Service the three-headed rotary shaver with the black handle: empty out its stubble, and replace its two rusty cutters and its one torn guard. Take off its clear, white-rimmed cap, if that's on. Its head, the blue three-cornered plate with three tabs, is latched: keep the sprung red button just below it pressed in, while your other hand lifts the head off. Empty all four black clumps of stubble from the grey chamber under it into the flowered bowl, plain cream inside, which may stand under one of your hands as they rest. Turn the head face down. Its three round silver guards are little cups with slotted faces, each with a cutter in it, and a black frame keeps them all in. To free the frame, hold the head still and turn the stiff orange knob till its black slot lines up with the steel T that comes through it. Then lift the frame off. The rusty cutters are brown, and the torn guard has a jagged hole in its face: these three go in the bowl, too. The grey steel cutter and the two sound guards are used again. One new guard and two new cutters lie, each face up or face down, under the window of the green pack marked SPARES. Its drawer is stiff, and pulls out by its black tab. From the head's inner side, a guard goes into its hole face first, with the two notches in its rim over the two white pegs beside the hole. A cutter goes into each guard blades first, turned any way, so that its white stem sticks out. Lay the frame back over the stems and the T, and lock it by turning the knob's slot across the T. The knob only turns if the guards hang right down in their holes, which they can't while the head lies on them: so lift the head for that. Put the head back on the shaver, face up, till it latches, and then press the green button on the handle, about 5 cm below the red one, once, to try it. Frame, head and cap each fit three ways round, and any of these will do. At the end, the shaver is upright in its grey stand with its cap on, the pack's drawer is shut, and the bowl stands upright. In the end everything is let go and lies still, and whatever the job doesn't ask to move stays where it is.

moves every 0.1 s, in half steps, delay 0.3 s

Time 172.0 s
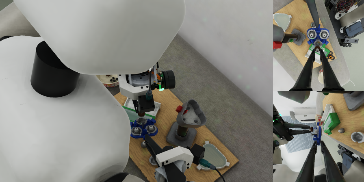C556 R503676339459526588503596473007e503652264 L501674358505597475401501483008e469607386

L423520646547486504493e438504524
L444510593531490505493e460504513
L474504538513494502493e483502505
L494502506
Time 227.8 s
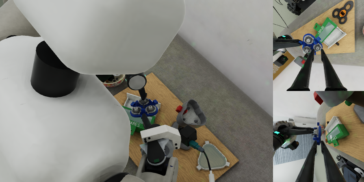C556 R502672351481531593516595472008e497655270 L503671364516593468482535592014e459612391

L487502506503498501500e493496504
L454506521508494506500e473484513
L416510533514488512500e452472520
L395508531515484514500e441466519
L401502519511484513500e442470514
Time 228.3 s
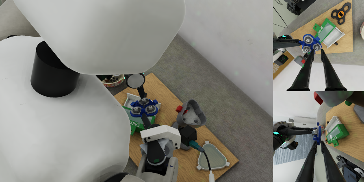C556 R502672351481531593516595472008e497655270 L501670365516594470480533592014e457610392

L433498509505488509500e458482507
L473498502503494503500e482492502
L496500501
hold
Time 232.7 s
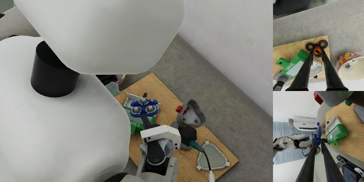C556 R502672351481531593516595472007e497655270 L479699371497600499460500592017e460622387

L503492501
hold
hold
hold
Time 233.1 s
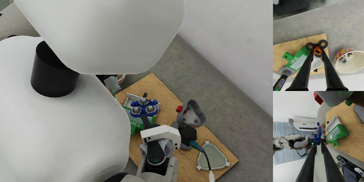C556 R502672351481531593516595472007e497655270 L479694371498600499460500592017e459618389

L501492504e497492503
L500472513497506497490e487474512
L498446520494512494490e476452522
L496426520493516492490e462436527
L493412513492518488490e450430522
L490408501489520485490e438432517
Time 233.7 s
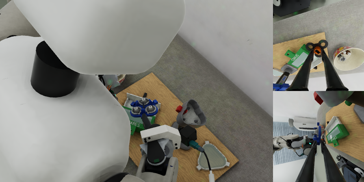C556 R502672351481531593516595472007e497655270 L479688373499600496465503593017e455612391

L489412491490522482490e435442508
L491424484492520482490e440454502
L493440483493516485490e451470499
L496464489497510490490e470484497
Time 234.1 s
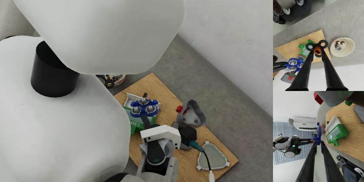C556 R502672351481531593516595472007e497655270 L476670373508599488480513597017e445600395

L501486496499504496490e489494499
hold
hold
hold
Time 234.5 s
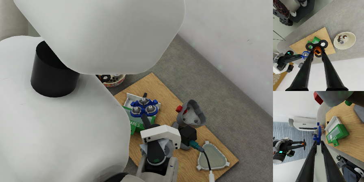C556 R502672351481531593516595472007e497655270 L475662371514598484489517598017e438595395

hold
L506500500501506497490e504500501
L525500500502520493490e521500500
L548502499502538487490e542500499
L565502492503554484490e558502496
L574500483503566484490e567504493
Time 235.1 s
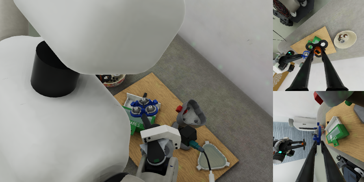C556 R502672351481531593516595472007e497655270 L476661370515598484494517598017e439595395

L575500472502570487490e572508488
L569500466503568489490e568510483
L557502463503562491490e559512481
L542502468502548493490e547510483
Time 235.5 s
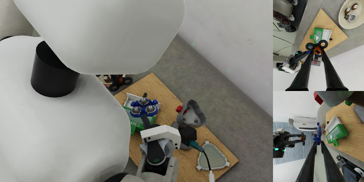C556 R502672351481531593516595472007e497655270 L490661368518596479536514592017e450595394

L524502478501528496490e528506489
L510502491499510498490e511504494
hold
hold
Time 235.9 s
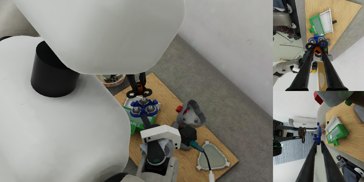C556 R502672351481531593516595472007e497655270 L500661361515595474570509571017e461597390

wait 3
L501508497e506506498
L504524492e511520496
L503530491e513524494
L500516494e508512498
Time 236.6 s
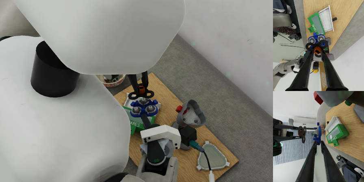C556 R502672351481531593516595472007e497655270 L501661360515595473572508569017e463598390

hold
hold
hold
hold
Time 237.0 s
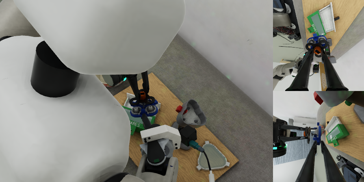C556 R502672351481531593516595472007e497655270 L502665359515595473572509569017e464601389

L502502499
L501504497
L501506497
L499506498502500499490
L499506498
L499504496
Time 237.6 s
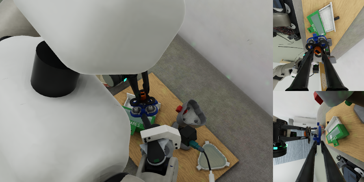C556 R502672351481531593516595472007e497655270 L502665359515595473572508569017e465601389

L499504496
L499504498
L499506498
L499506498499498498490
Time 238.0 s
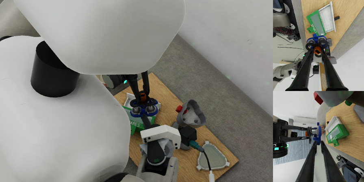C556 R502672351481531593516595472007e497655270 L502666358515595474572507569017e465601389

L499506498
L499506498
L499506498
L500506500
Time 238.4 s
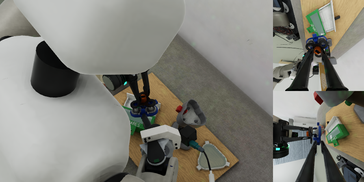C556 R502672351481531593516595472007e497655270 L502667358516595474572507570017e466602388

L500506500
L499506498
L499506498
L499506498
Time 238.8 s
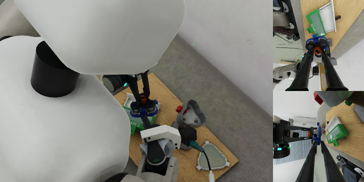C556 R502672351481531593516595472007e497655270 L502668358516595474571507570017e466603388

L501506497
L501506497
L500506500
L500506500
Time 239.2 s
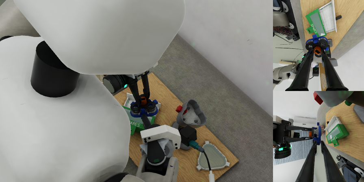C556 R502672351481531593516595472007e497655270 L502669357516595474572507570017e466603388

L500506500
L499506498
L499506498
L499506498
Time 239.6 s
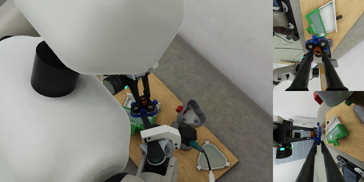C556 R502672351481531593516595472007e497655270 L503670357516595474572507570017e467604388

L500506500
L500504500
hold
hold
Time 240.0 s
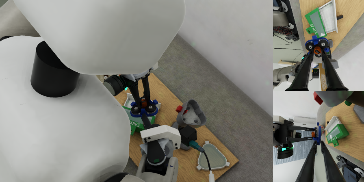C556 R502672351481531593516595472007e497655270 L503671357516595474572507570017e467605388

hold
L500502500499494503490
L500504500497486505490
L500502500496474508490
L500502500496468508490
L500500500494466508490
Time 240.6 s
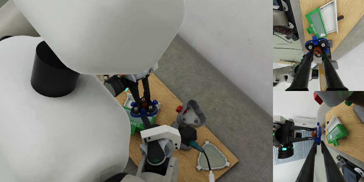C556 R502672351481531593516595472007e497655270 L503672357516595473569508572017e467605387

L500500500493464511490
L500500500493466511490
L500500500494466508490
L500500500494466508490
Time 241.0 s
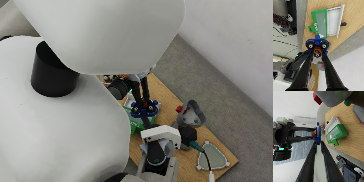C556 R502672351481531593516594471007e497655270 L503672357517595474550515585017e466607388

L500500500494466508490
L500502500492464509490
L500502500492464509490
L500500500494466508490
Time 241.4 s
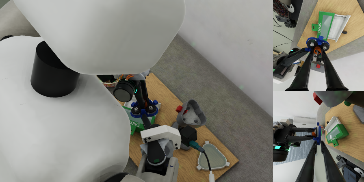C556 R502672351481531593516595471007e497655270 L504672357517595474525521594017e465608388

L500500500494466508490
L500500500494466508490
L500500500492466509490
L500500500492464509490
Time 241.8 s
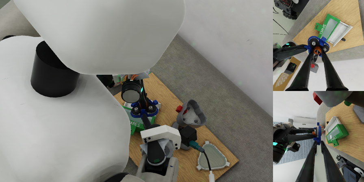C556 R502672351481531593516594471007e497655270 L504672358517595474498527596017e464610389

L500502500494464508490
L500502500494466508490
L500500500494466508490
L500500500492466509490e502496499
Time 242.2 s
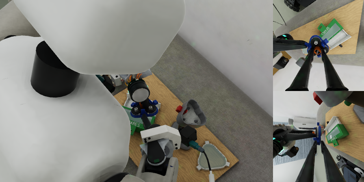C556 R502672351481531593516595471007e497655270 L504672358518595474471530591017e462612389

L500502500492466509490e504492501
L500500500495466510490
L500500500494466508490
L500500500497480503490
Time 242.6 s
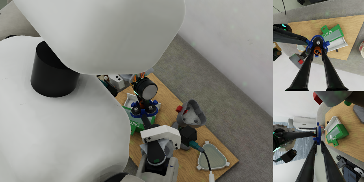C556 R502672351481531593516595471007e497655270 L504672359518595474447532579018e461614389

hold
hold
hold
L500500500500500500514
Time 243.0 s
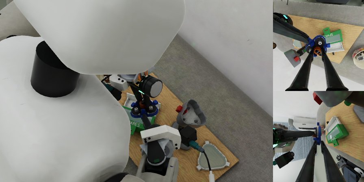C556 R502672351481531593516595471007e497655270 L504672359519595474432531567018e461614389

L500500500500500500506
hold
hold
hold
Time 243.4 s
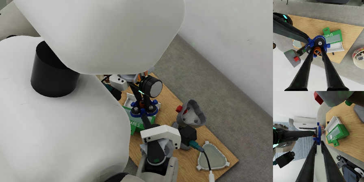C556 R502671351481531593516595472007e497655270 L504672359519595475432531567020e461614389

hold
L497488503
L496476508
R502504499 L497470511
R502504499 L495468510
L497480505e501472504
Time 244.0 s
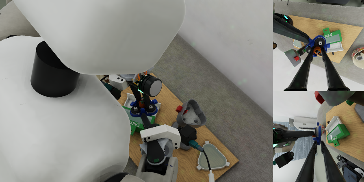C556 R501671351480531593516595472007e497655270 L504671359518595474432531566021e461613390

L501492502e504484501
hold
hold
hold
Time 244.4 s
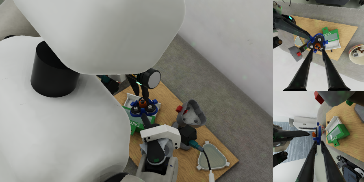C556 R502671351481531593516595472007e497655270 L503666361518595474432531566022e460608391

R506502494501504485494
R511502488505506469494
R508502487504504465494
R508502487504506465494 Le513478496
R508500487506506467494 Le515474495
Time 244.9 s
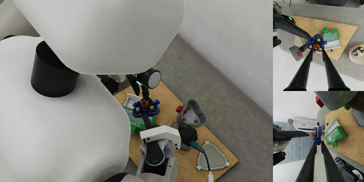C556 R503672351486531594523593473007e497654269 L503666361519595475432531567022e460607391

R506498486506504467494
R506496486504506465494
R506494486504506465494
R504490486504506465494 Le515480493
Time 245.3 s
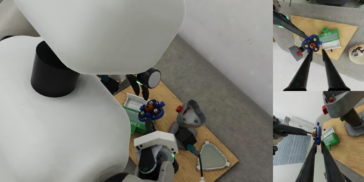C556 R505672348498529596545585475007e497654266 L503666361519595475432531566022e462604390

R505488488504508465494 Le518474492
R503486491504510467494
R502482493504512467494
R504480501504512467494
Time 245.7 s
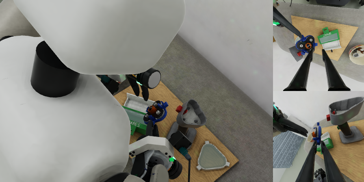C556 R507670345511525596565571474007e496653263 L503666361519595474432531566022e463603390

R508480506505512469494 Le512486492
R512480511507514470494 Le512484492
R513480515508514472494
R508486512505508482494
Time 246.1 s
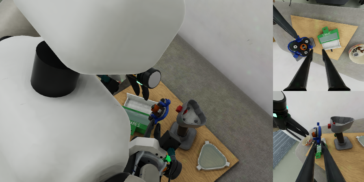C556 R508667345525517595579554470007e495653262 L503666361519595474432531566022e464601389

R509486510504508480494
R511480509505510471494
R507484508504506480494
R508484504502502479494 L504508499490490495478
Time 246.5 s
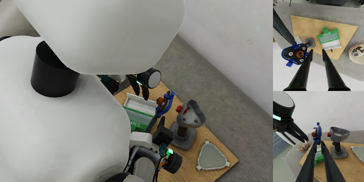C556 R511663347535507593585540465007e495654265 L503666361519595475432531567022e466599388

R511478503500502468494 L508514498479480488478
R509484501502500479494 L504510501485484492492
R508484499500500479494 L504510501486484494500
R512480498499500469494 L508512499479478488500
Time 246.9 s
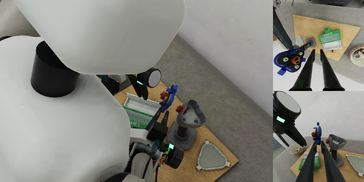C556 R513659349539498592589525462007e496654266 L504667361523593471430537562005e465600389

R518478496499500463494 L506518500477474486500
R522482495497500463494 L506518500475474487500
R525488492495500464494 L506516498475474487500
R527494492493502464494 L506516498475474487500
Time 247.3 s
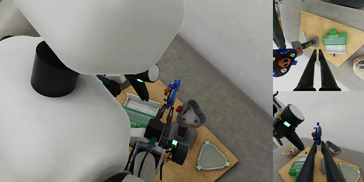C556 R516655349538489592593502462007e500653266 L505669361537585462426552543000e461606391

R527502492489502464494 L506518500475474487500
R526508490487502464494 L506518500477474488500
R526510490487500464494 L506516500477474488500
R524510490487500466494 L506516500475474487500
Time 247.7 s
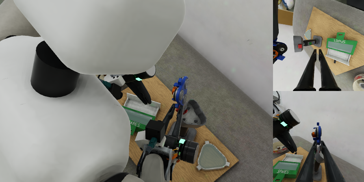C556 R521654347535485592590479462007e505652265 L507672361552573456426564521000e457611391

R524512490487500466494 L506518500475474487500
R524512488487500464494 L506518498475474487500
R524510488487500464494 L506516498475476487500
R522510491486500469494 L506516498477478488500
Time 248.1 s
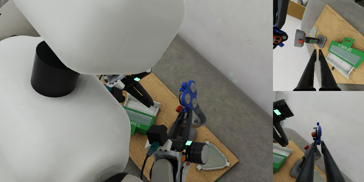C556 R526656345531485594582454466007e510650263 L508675361567559456432573495000e454618390

R515506493492500482494 L504512499486486494500
R513506494493500483494 L501510497487486493500
R515508493491500478494 L504510499484482490500
R517506493491500478494 L501512497483484493500
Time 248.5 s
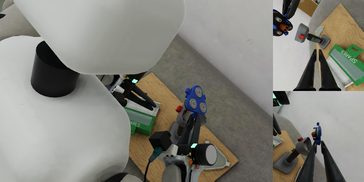C556 R531658343528487595569433471007e514648262 L510678361579546459442576472000e452625388

R515506493491500480494 L504510499485486492500
R513506494492500482494 L504510501487486492500
R513504494495500483494 L502510499487488493500
R511504494495500485494 L502508499490490495500
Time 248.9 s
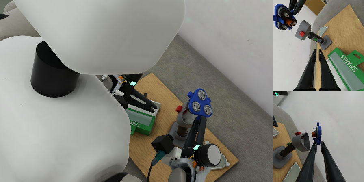C556 R533659342526489596558422476007e516647261 L510680361586536464451576457000e451629386

R507502496494500489494 L500506500492494496500e484520488
R503504497496500493494 L502506499491492497500e483524485
R502504499 L501510502488486495500
R502506499498500494494 L502510499487486493500
